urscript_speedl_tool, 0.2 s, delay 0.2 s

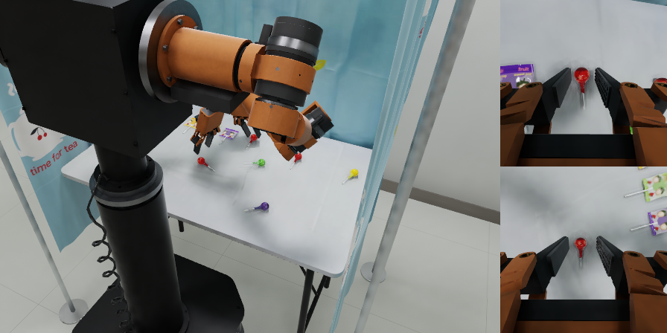R -152 829 1139, -26 94 23, 65 -1 76, 43. L 21 871 1283, 35 92 15, 83 -24 -50, 37. Camera 902, 1 63 78, 100 -1 0

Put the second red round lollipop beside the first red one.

speedl(in_tool([0.000, 0.000, 0.000, 0.00, 0.00, 0.00]), a=5) # right
rq_move(95) # right
speedl(in_tool([-0.007, -0.004, 0.004, 0.01, -0.01, 0.00]), a=5) # left
rq_move(122) # left
